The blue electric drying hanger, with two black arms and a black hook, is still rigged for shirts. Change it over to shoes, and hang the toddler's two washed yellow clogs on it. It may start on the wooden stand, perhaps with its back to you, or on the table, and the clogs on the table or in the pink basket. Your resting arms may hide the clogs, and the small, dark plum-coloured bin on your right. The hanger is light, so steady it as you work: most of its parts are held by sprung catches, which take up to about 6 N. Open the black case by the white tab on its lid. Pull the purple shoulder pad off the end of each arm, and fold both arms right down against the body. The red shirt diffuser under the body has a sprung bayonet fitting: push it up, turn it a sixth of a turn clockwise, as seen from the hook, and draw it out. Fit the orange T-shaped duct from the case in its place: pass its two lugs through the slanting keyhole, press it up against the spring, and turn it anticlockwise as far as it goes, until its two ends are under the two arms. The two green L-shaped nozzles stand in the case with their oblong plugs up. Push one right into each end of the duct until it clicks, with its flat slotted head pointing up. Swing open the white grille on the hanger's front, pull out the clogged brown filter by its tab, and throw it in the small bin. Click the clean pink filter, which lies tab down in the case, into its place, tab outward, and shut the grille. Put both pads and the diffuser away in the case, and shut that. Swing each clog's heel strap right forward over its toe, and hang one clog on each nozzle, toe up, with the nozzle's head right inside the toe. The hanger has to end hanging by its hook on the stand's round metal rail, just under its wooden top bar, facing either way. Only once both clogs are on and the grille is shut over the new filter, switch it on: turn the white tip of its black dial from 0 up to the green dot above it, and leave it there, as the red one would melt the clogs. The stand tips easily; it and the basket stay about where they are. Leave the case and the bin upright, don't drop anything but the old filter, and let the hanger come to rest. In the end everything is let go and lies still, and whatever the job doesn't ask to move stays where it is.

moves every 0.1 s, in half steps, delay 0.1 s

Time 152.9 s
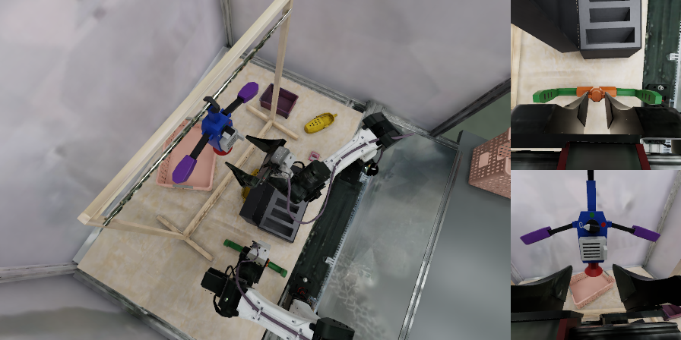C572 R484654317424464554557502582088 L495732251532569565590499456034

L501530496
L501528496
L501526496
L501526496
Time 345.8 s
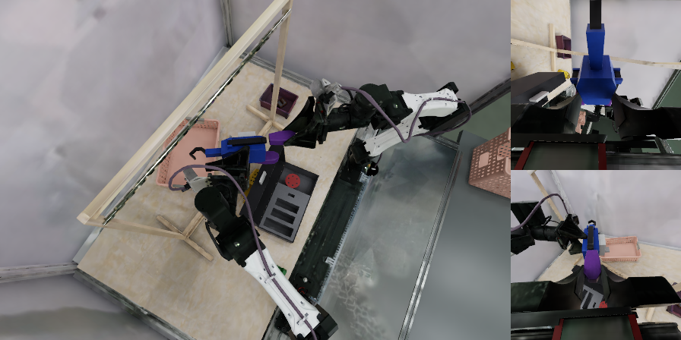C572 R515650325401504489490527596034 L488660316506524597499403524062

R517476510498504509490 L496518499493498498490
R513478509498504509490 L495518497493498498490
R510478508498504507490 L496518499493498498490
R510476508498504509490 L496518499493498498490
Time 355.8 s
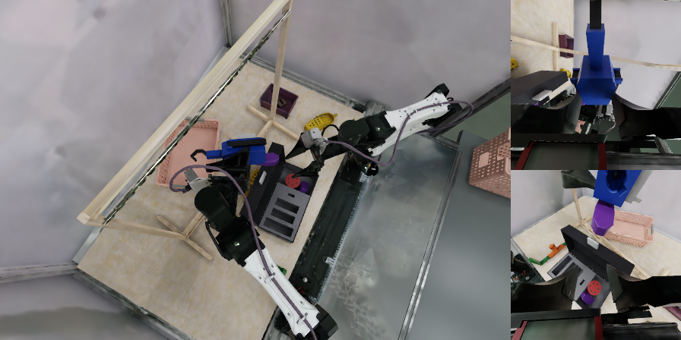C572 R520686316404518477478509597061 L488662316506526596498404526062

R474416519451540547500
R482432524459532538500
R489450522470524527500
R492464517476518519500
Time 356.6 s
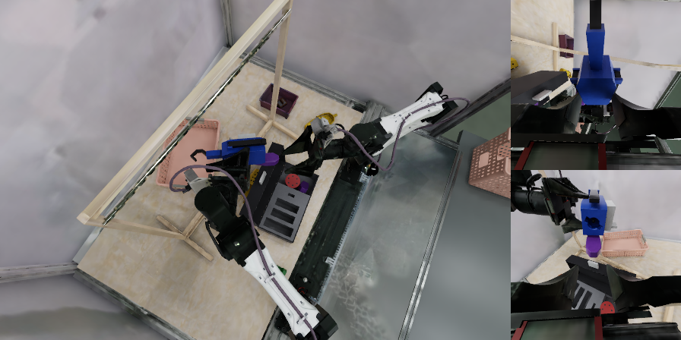C572 R517676317400497491490524597061 L488662316506526596498404526062

R498480507490506509500
R500480506490506509500
R500480506491506511500
R498480507491506511500
R498480507490506509500
R500480506490506509500
R500480506490506509500
R498480507491506511500
R498480507490506509500
R500480506490506509500
R500480506490506509500
R498480507490506509500
R498480507490506509500
R494484508490506509500
R488488508490508509500
R476478504489506511500
R465468501488504516500
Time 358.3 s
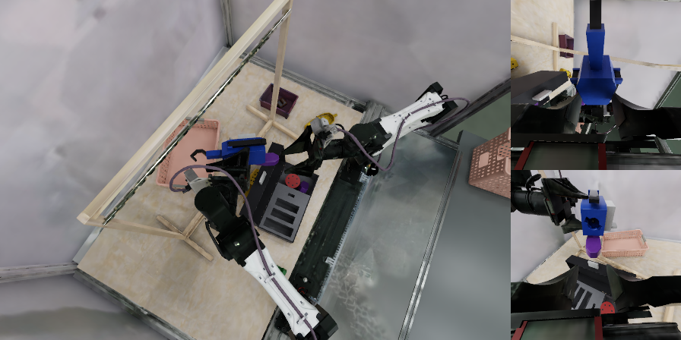C572 R516676317400497491490524597061 L488662316506526596498404526062

R457464501488504518500
R454456504487504520500
R459448503487502522500
R465442501488502524500
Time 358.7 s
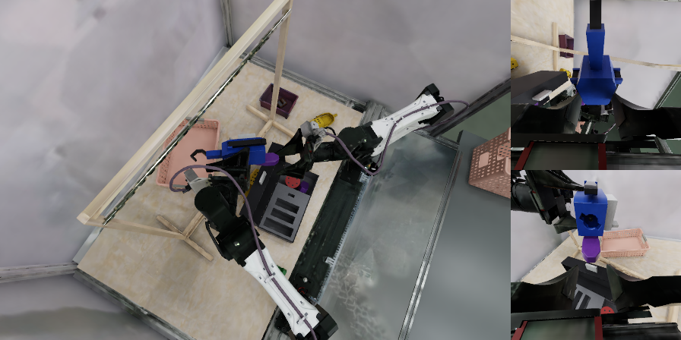C572 R510680317400499492492523597061 L488662316506526596498404526062

R473440501488502524500
R475442501487502522500
R480446503489502520500
R483448505489504520500
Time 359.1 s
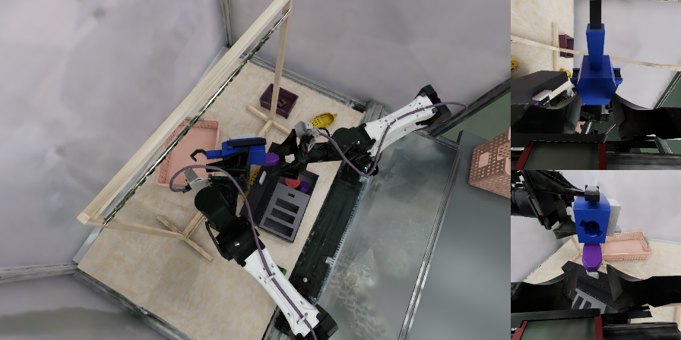C572 R506679316400497492491524597061 L488662316506526596498404526062

R485450506489504520500
R489452505491504519500
R491452506490504517500
R493452506490504517500
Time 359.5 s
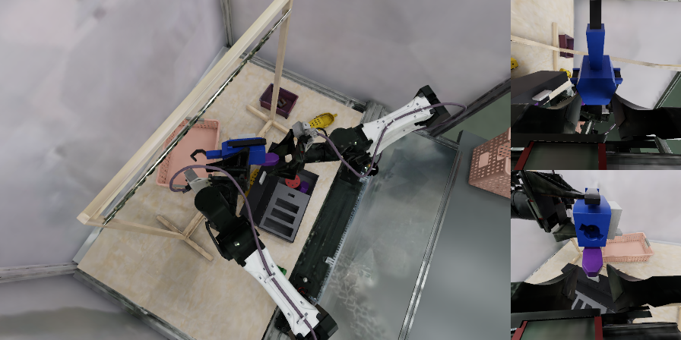C572 R505678316400496492491524597061 L488662316506526596498404526062

R496452507490504517500
R496460507490504515500
R498466509491504513500
R498466509491504513500
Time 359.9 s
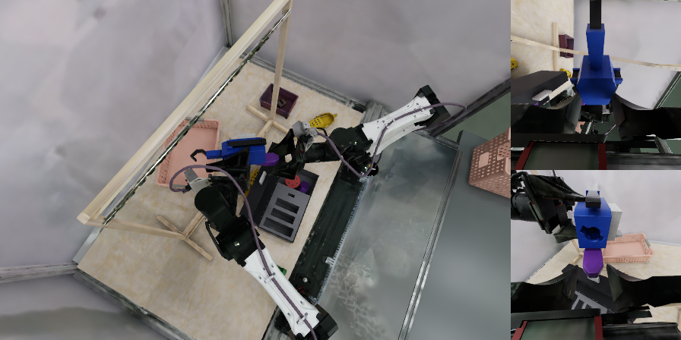C572 R505678316400495492491525597061 L488662316506526596498404526062

R498466509491504513500
R498466509491504513500
R498466509491504513500
R498468507491504513500
R499472504492504510500
R499480504494502508500
R501486502495502505500
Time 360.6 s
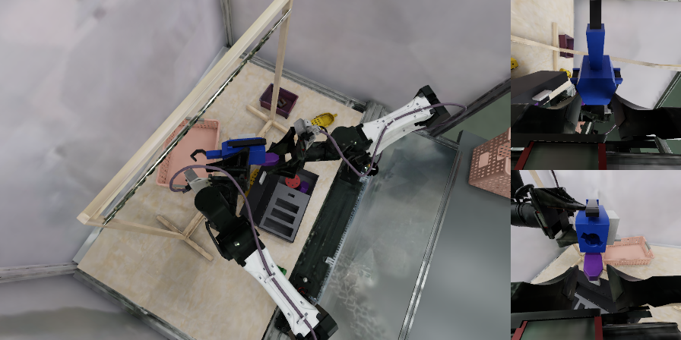C572 R504675316401491493490526596061 L488662316506526596498404526062

R501490502
R501492502
R501494502
R501494502
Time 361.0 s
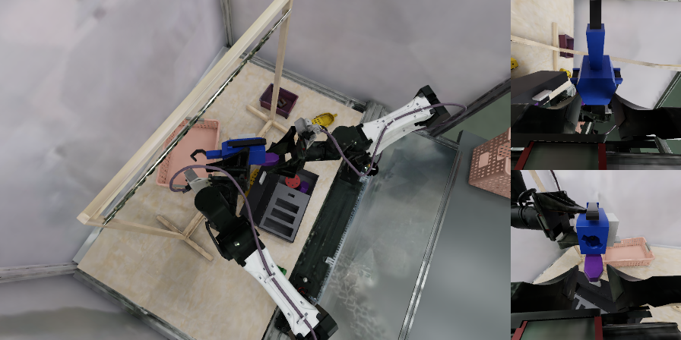C572 R504674317401490493490527596061 L488662316506526596498404526062

R501496502
R501496502
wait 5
R501498502500502500460
R501500502500502500460
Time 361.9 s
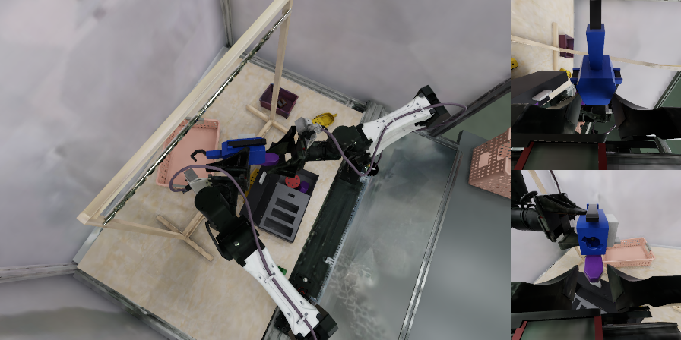C572 R504674317401489493490528596056 L488662316506526596498404526062

R501500502500500500460
R502500499500498500467
R501498498500498500467
R501498498500498500467
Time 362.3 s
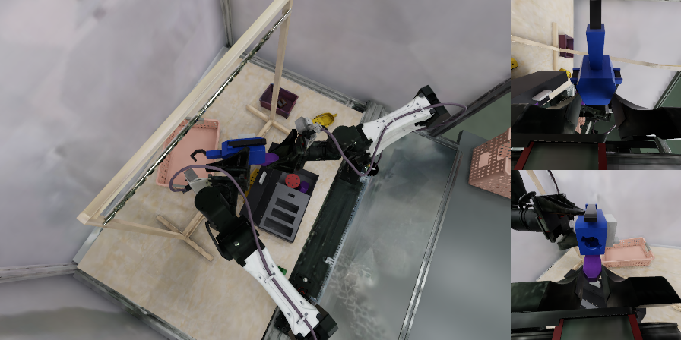C572 R504674317401489494491528596034 L488662316506526596498404526062

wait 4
R502500499 L486500502499494504490
R502500499 L470500504500486508490
R504500499 L456498506499480513490
R506500498 L443498505500474516490
R510502497 L433496506501470520490
R512502497 L421496505502464522490
R516502498502498499490 L416494504502462524490
R518502499 L408494504501458527490
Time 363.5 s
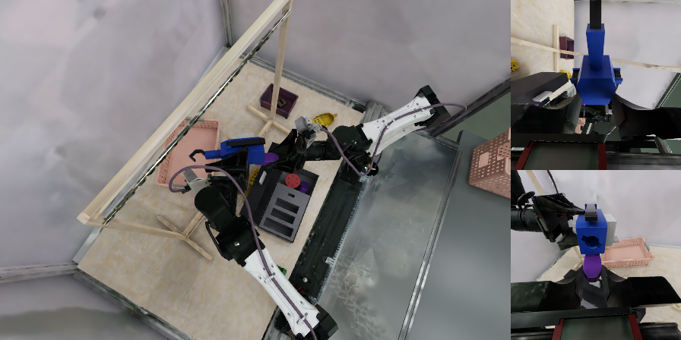C572 R504674317401489495492528596034 L488662316505526596498404526062

R527502499 L404494503502456529490
R532502497 L397492501502454529490
R539504498 L397494501502454529490
R543504497 L401494500501456527490
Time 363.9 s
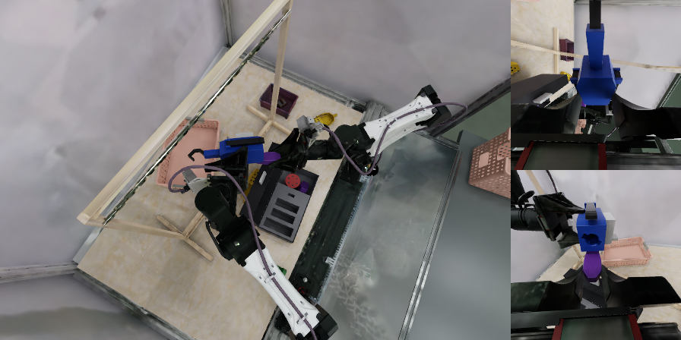C572 R507673319401490497494528596034 L484662317497525597501403525062

R543506490500494500490 L434498499500472516490
R538520494503496495490 L476498502500490508490
R531538498506498490490 L507500504500506500490
R527546501505500488490 L524502504499512496490
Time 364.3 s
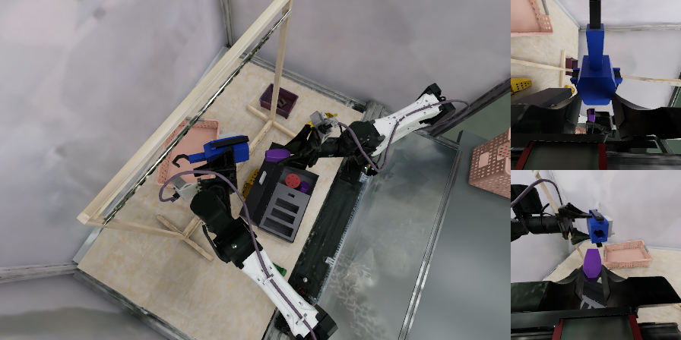C572 R513668318402484493489530595034 L477662316486525596503404526062

R523550500505502488490 L536502503500518492490
R521550501505502488490 L546504502499522490490
R516556498506502490490 L550506501498524486490
R510562497506504490490 L554506500496526485490
